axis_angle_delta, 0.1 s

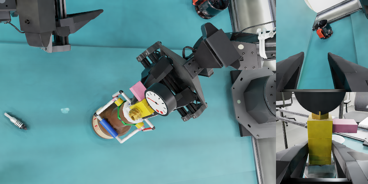R -36 -14 212, -57 81 9, 82 58 0, 26. L 148 58 223, 19 -97 -11, -86 -11 -50, 31. Camera -114 199 696, 19 -38 -90, -9 -92 37

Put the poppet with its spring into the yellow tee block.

right position: -0.5 -0.3 0.5; rotation: 0.04 0.04 -1.00 12.5; gripper: 0.0
left position: 2.9 3.1 -5.4; rotation: 0.80 -0.13 0.58 19.6; gripper: 2.9
